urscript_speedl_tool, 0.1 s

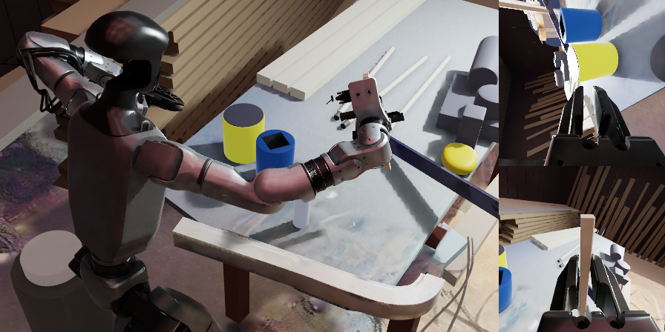R 234 654 971, 12 2 99, 94 -31 -11, 11. L -172 816 1174, 91 41 -11, -40 91 8, 10. Camera 957, 0 65 76, 100 0 0

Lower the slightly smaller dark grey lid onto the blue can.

speedl(in_tool([0.000, 0.000, 0.000, 0.00, 0.00, 0.00]), a=5) # right
rq_move(255) # right
speedl(in_tool([0.005, 0.031, -0.023, 0.20, -0.04, -0.03]), a=5) # left
rq_move(221) # left
